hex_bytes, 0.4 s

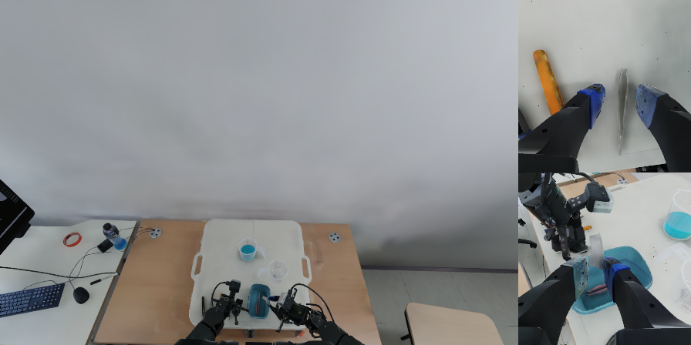R 72 1065 329, -82 34 46, 48 -1 88, 11. L -77 1226 365, 9 94 34, 96 1 -26, 26. Camera 1238, 2 72 70, 100 -3 0

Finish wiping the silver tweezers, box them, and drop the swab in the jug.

800800800800800800FFF81082C8077E88077F2FFF
